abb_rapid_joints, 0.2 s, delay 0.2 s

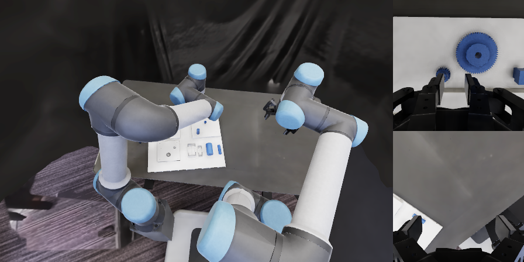R joints -204 -116 116 -90 -89 18, 334 -250 306, 0 2 -100, -68 -73 -1, 85. L joints -211 -70 110 -130 -90 -41, 537 82 71, 0 0 -100, 17 -99 0, 26. Camera -151 37 1080, 48 3 -87, 8 -100 1
T_ROB_R: MoveAbsJ [-204.2,-116.1,116.3,-90.0,-89.1,18.3], vmax, fine, tool0;
T_ROB_R: g_MoveTo 84.9;
T_ROB_L: MoveAbsJ [-211.0,-69.6,110.2,-130.5,-89.8,-40.8], vmax, fine, tool0;
T_ROB_L: g_MoveTo 25.8;

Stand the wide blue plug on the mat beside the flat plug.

T_ROB_L: MoveAbsJ [-218.4,-63.3,101.9,-128.3,-89.9,-48.2], vmax, fine, tool0;
T_ROB_L: g_MoveTo 26.0;
